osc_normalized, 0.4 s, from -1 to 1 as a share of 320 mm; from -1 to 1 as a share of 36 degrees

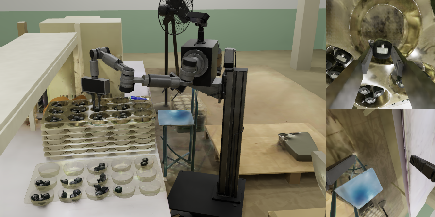R 394 -408 58, 55 -1 -84, 84 -2 55, 92. L 584 431 231, 0 0 -100, -98 18 0, 29. Base. Head 59 43. Camera -276 2157 921, 25 -91 -34, -96 -27 0

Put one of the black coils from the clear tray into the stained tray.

[0.000, 0.000, 0.000, 0.000, 0.000, 0.000, -1.00, 0.001, 0.001, -0.016, 0.000, 0.000, 0.000, 1.00, 0.000, 0.000, 0.000, 0.000, 0.000]
